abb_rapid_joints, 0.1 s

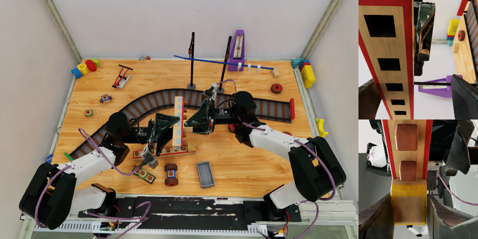R joints 29 86 43 41 -62 89, 220 6 248, -2 100 0, -2 -1 -100, 31. L joints -26 69 23 45 66 87, 225 44 229, -2 -100 1, -5 -1 -100, 69. Camera -178 10 953, 51 3 -86, 2 -100 -2
T_ROB_R: MoveAbsJ [29.0,85.9,42.7,41.4,-61.8,89.3], vmax, fine, tool0;
T_ROB_R: g_MoveTo 31.0;
T_ROB_L: MoveAbsJ [-25.9,68.8,23.4,45.5,65.9,87.3], vmax, fine, tool0;
T_ROB_L: g_MoveTo 69.1;

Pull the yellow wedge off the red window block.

T_ROB_R: g_MoveTo 18.5;
T_ROB_L: MoveAbsJ [-25.8,68.5,24.6,44.7,65.7,88.3], vmax, fine, tool0;
T_ROB_L: g_MoveTo 69.4;
